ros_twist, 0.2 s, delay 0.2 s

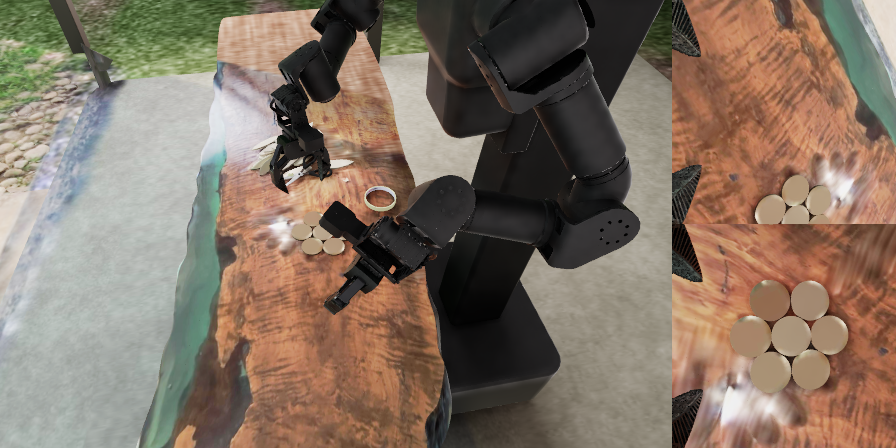R 303 -89 66, -8 23 -97, 94 33 0, 95. L 279 252 113, 37 -31 -88, -64 -77 0, 95. Camera 371 778 917, -11 -65 -75, -99 17 0

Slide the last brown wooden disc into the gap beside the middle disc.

finished: true
